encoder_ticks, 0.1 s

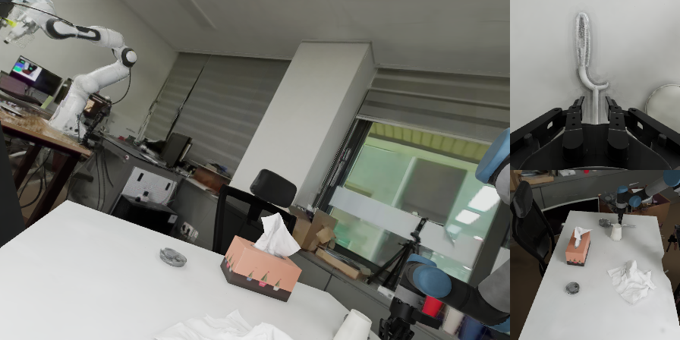R joints -223 -44 89 -133 -92 -223, 581 -368 42, -4 0 -100, 0 100 0, 32. Camera 54 472 300, 94 -34 7, -33 -83 45
-488,1551,3057,530,1005,-489,32

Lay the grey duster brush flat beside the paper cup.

-488,1488,3046,605,1005,-489,31
